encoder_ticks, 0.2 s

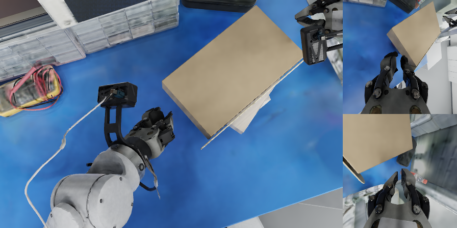R joints -148 5 149 -98 -83 -42 -11, 485 -379 242, 56 43 -71, 76 6 64, 9. L joints 68 -79 -56 -131 57 40 -80, 357 -29 243, 47 -59 -65, -28 -80 53, 8. Camera 230 0 887, 20 -6 -98, -30 -95 0
364,2101,3744,938,1108,1572,1918,9,2827,1147,1408,562,2697,2507,1136,8

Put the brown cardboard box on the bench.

358,2128,3739,967,1083,1578,1882,0,2822,1132,1416,573,2698,2514,1141,0
